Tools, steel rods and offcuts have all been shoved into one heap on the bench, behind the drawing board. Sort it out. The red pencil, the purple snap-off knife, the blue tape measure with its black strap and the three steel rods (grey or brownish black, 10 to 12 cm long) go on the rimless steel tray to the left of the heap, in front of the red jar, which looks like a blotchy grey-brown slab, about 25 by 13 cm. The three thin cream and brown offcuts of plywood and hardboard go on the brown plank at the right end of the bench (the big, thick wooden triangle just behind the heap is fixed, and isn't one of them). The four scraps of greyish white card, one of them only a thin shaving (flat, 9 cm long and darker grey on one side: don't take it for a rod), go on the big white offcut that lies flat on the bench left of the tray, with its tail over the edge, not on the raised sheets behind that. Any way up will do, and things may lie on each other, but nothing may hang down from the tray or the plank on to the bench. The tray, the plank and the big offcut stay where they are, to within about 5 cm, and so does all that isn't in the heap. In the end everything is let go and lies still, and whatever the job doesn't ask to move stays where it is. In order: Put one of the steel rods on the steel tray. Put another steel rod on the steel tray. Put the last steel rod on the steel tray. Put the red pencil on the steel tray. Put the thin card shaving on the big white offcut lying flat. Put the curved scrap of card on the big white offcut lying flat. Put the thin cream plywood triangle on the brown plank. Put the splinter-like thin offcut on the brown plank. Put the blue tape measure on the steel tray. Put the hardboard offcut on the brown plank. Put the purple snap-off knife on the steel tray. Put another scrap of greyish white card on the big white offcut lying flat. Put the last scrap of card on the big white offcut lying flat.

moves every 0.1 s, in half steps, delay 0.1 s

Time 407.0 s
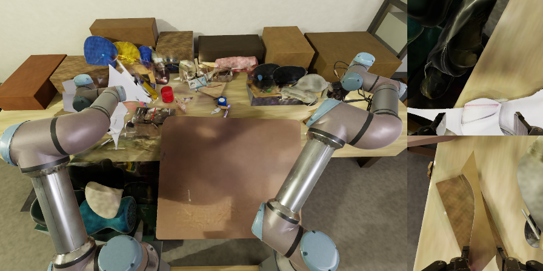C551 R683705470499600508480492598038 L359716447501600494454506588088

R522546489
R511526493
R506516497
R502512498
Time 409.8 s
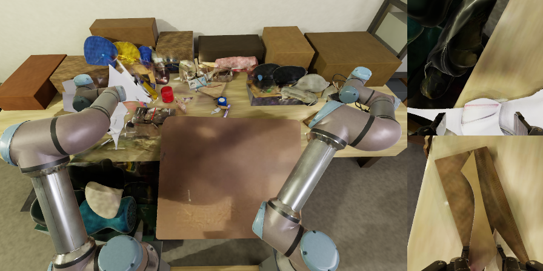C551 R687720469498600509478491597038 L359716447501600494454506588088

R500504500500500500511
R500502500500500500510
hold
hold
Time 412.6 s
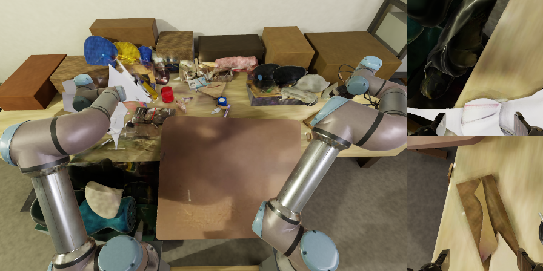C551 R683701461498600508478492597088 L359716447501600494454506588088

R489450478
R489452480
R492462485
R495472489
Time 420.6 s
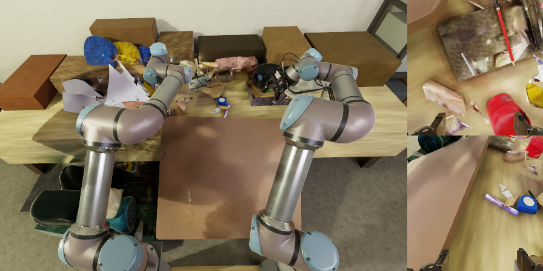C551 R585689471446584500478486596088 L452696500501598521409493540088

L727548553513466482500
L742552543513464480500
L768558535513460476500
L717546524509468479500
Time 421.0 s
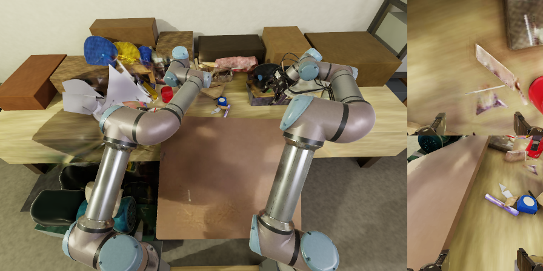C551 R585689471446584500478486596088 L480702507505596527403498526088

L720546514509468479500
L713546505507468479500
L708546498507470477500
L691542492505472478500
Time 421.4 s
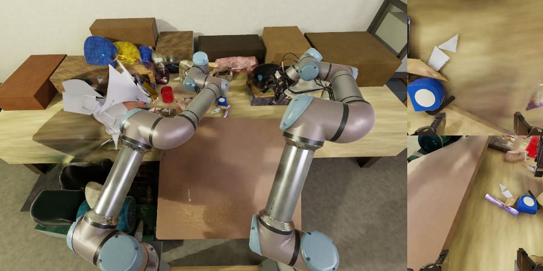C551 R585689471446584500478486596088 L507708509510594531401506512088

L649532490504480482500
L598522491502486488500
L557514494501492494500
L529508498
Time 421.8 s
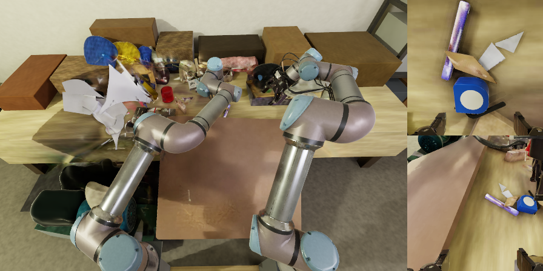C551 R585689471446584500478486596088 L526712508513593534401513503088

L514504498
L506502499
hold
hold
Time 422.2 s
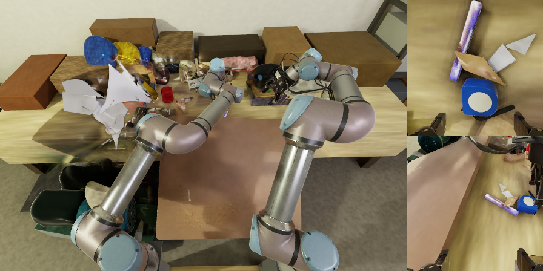C551 R585689471446584500478486596088 L529713508514593535401514501088

hold
hold
L501510492497498508481
L502518486496498516481
L505526480493496523481
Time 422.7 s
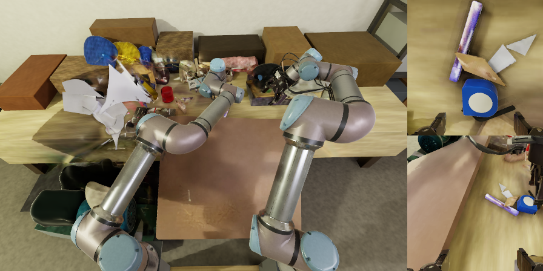C551 R585689471446584500478486596088 L529713508513593534401513501088

L506532475492496529490
L504538482493496523489
L501542490496498518500
L501538496497498510500
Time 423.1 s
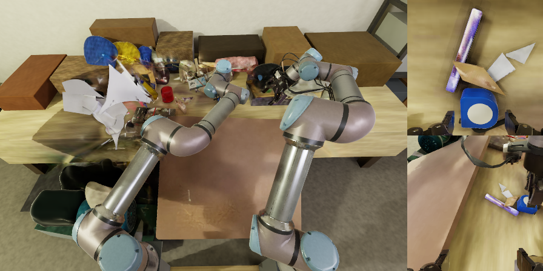C551 R585689471446584500478486596088 L530717505503595532400503499069

L500534500
L500530502
L499524504
L499522504
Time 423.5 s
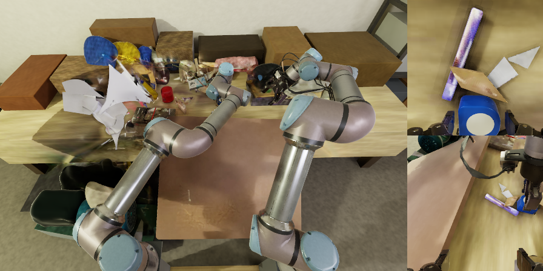C551 R585689471446584500478486596088 L530721505500595530400500499069

L499516504
L499512504
L500508502
L500504502
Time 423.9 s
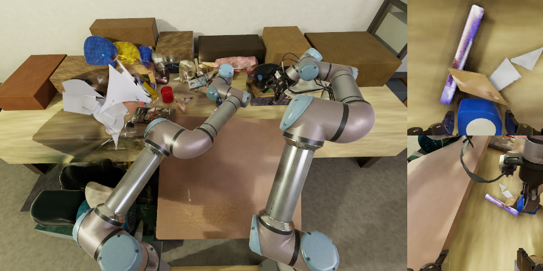C551 R585689471446584500478486596088 L530723505500595530400500498069

L500502502502500500460
L500500502500500500460
L498500502500500500460
hold
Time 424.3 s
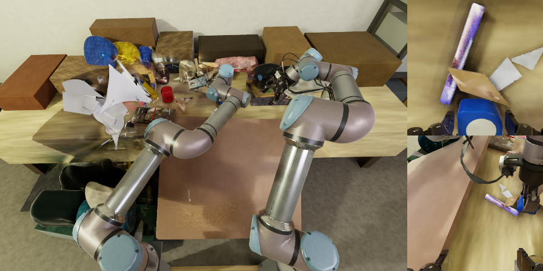C551 R585689471446584500478486596088 L530724506500595531400500498069

L498500500500500500460
L500500500500500500460
L500500500500500500460
L500500500500500500460
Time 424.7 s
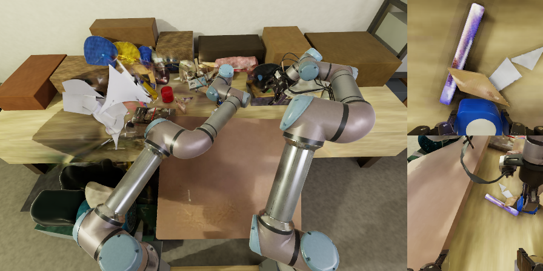C551 R585689471446584500478486596088 L530724506499595531400500498058

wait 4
L498488498
L497478494
L495466491
L495454489
L495448489
L496448487
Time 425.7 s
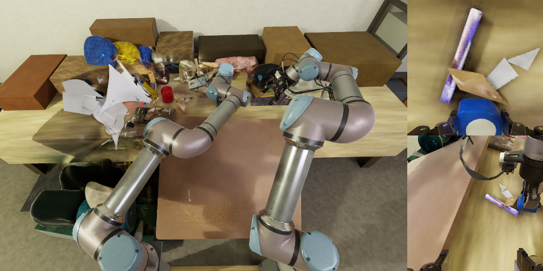C551 R585689471446584500478486596088 L529721505499595530400500498058

L494446487
L495454489
L492458483
L491462477
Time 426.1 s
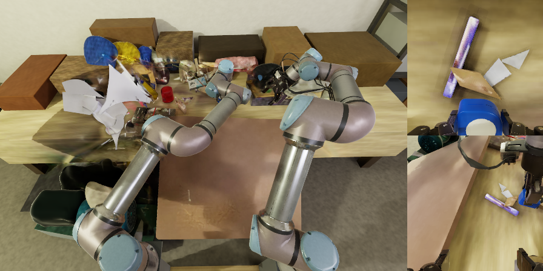C551 R585689471446584500478486596088 L529715503499595530400500498058

L488462472
L486462468
L485462466
L485464464
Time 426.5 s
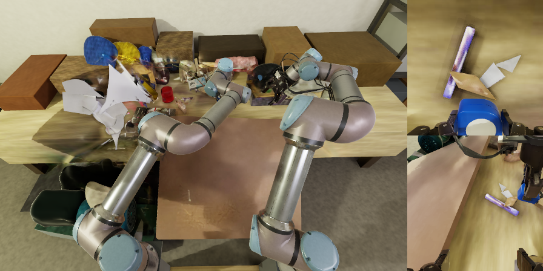C551 R585689471446584500478486596088 L527712500499595530400500498058

L485464464
L487466464
L490472472
L492480483
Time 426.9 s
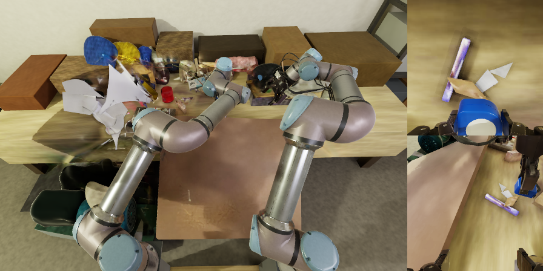C551 R585689471446584500478486596088 L525708496499595530400500498058

L495486489
L499490496
L500492498
L500492500
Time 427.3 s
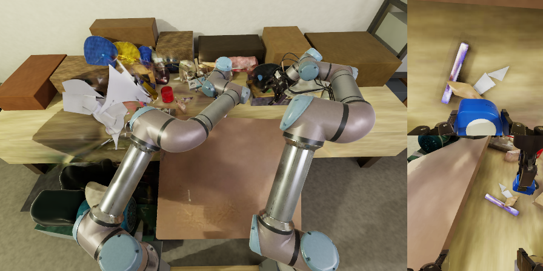C551 R585689471446584500478486596088 L525707494499595530400500498058

L500494500
L500494500
L500494500
L500496500
L500496500
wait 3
L486498502
L447496505
L386494505
L316492503
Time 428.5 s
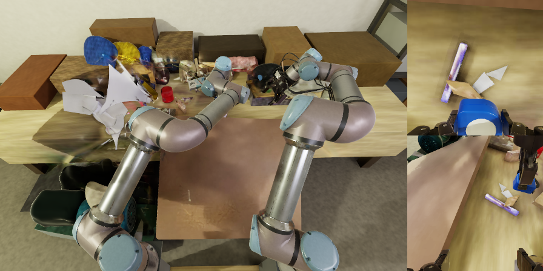C551 R585689471446584500478486596088 L524706494499595531400500498058

L251492490500502500490
L290494487
L256496469
L231498447
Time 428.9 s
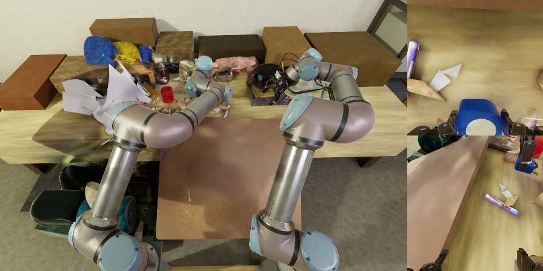C551 R585689471446584500478486596088 L499705494500595531400500499058

L283500452
L259500431500502500490
L258502410
L309502423
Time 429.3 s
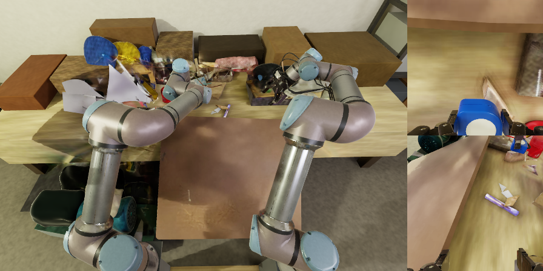C551 R585689471446584500478486596088 L470705488500595531400500499058

L310504413
L334506415
L363506425
L405504445
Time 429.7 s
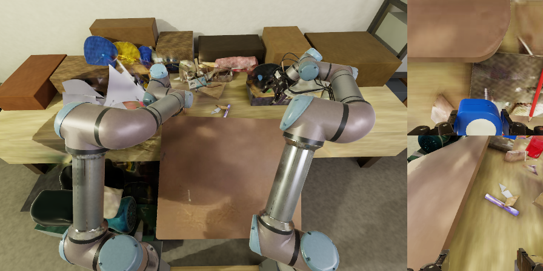C551 R585689471446584500478486596088 L447705478500595531400500500058

L442502466
L468502482
L485502492
L492502497
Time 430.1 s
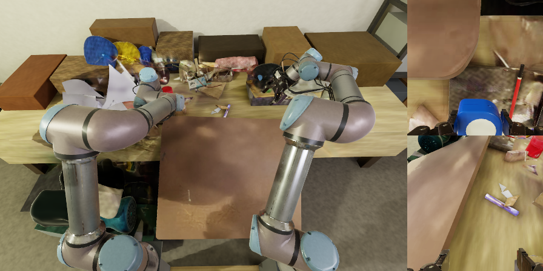C551 R585689471446584500478486596088 L438705473500595531400500500058

L496502497
hold
L498512500
L498524500
L498536500
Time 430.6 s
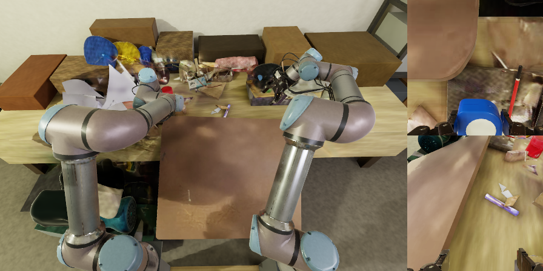C551 R585689471446584500478486596088 L437705472500595531400500500058

L498546500
L500552500
L500552500
L500546500
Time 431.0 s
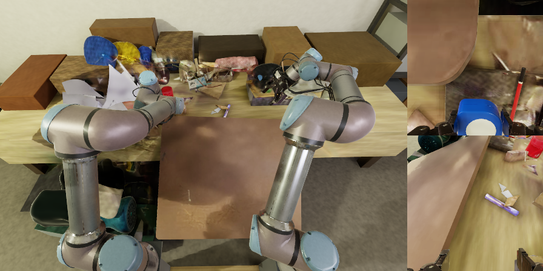C551 R585689471446584500478486596088 L437709473500595531400500500058

L500540500
L500536498
L500528498
L500524498
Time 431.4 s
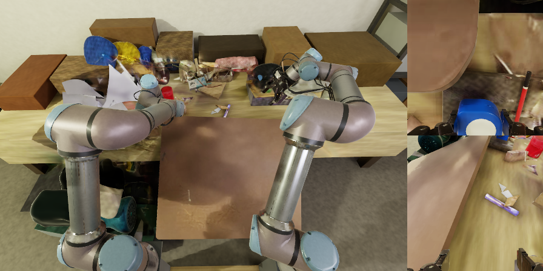C551 R585689471446584500478486596088 L437714473500595531400500500058

L500518500500502500514
L500514500500502500511
L500510500500502500511
L500508500500502500511
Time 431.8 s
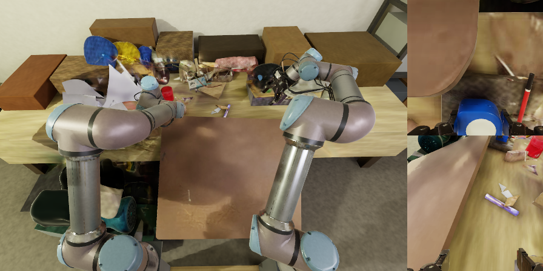C551 R585689471446584500478486596088 L437715473500595531400500500058

L498506498498500500511
L498506498
L498506498
L500504498
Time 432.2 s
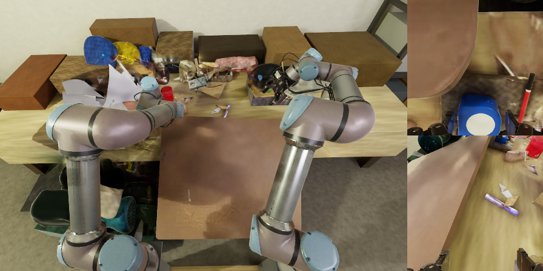C551 R585689471446584500478486596088 L437716473500595531400500501069

hold
hold
hold
hold
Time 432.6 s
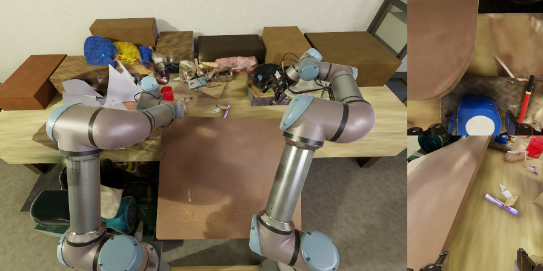C551 R585689471446584500478486596088 L437716472500595530400500501069

hold
L500488502
L500476502
L500466502
L500454500502500500519
L500448500502500500519
L500448500502500500519
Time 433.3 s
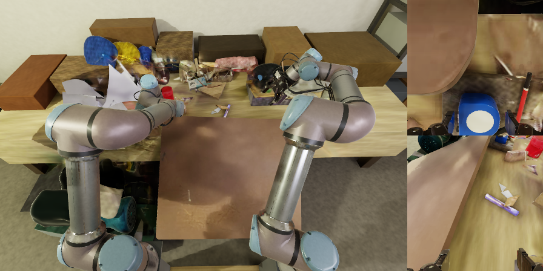C551 R585689471446584500478486596088 L437714472500595530400500501069

L500458500502500500519
L500470500500500500510
L500482500
L500488500
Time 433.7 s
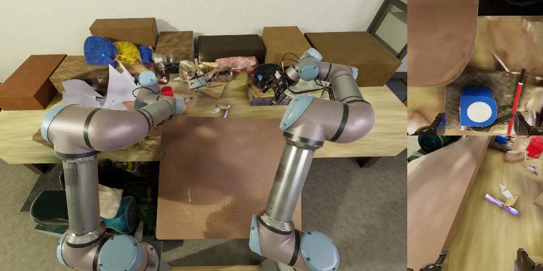C551 R585689471446584500478486596088 L437709472500595530400500500088

L500492500
L500494502
L500494502
L500494502
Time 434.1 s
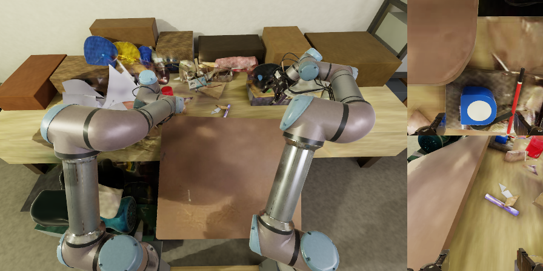C551 R585689471446584500478486596088 L437708472500595530400500500088

L500496500
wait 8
R498502502
R489510507495502495500
R474522515489506488500
R456538524483510479500
R437552534478516473500
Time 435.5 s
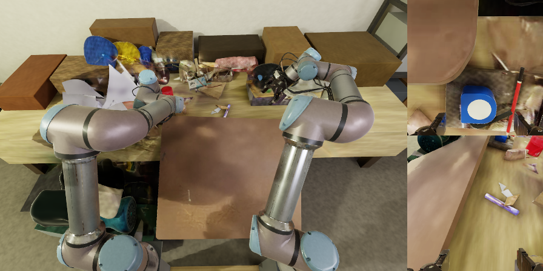C551 R584689472447585499478488597088 L437708472500595530400500500088

R419564543475520464500
R402574551474526456500
R389580555477532450500
R377582560479538445500
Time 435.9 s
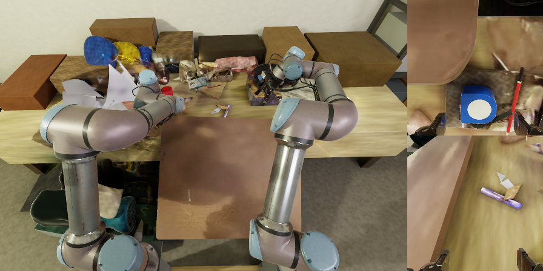C551 R575696477459591493485501599088 L437708472500595530400500500088

R366582562486542442500
R358578563492544442500
R352574561500546443500
R351568556505546446500
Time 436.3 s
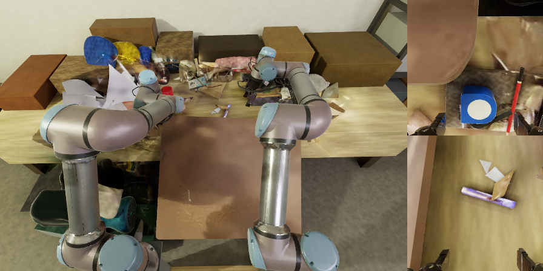C551 R560706484480598491503509600088 L437708472500595530400500500088

R356560549511546451500
R365552542514542456500
R378542534515538462500
R397532526516530470500
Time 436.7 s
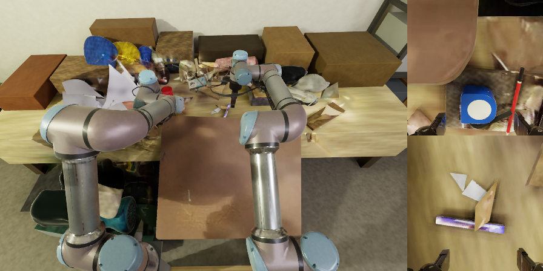C551 R543713490500600496523504597088 L437708472500595530400500500088

R423524518513522480500
R450516511510514487500
R471510506505508493500
R484506502503504496500
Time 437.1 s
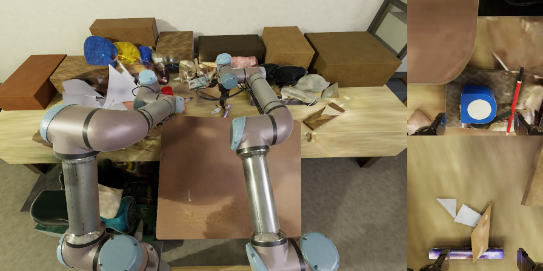C551 R533716493510599501533495594088 L437708472500595530400500500088

R492504501
R496504499
R498504500
R498504500
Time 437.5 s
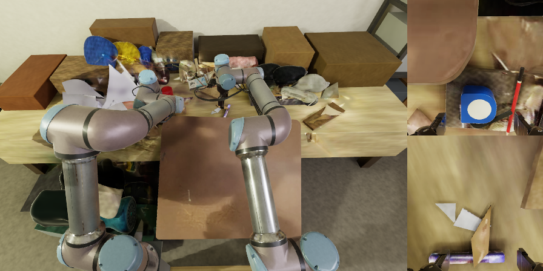C551 R532716493511599502534494594088 L437708472500595530400500500088

R498504500
R498504500
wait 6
R496506501497504506460
R489512505493508509460
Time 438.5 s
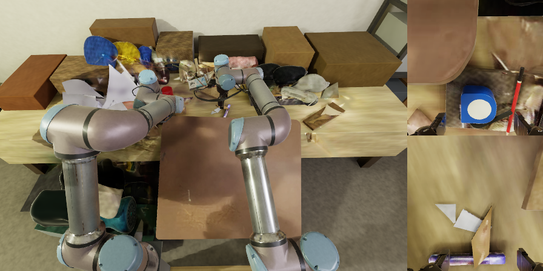C551 R532717493511599502534494594088 L437708472500595530400500500088

R485518506488512514460
R483522506485514518490
R487526504488512514471
R492530503492508511485
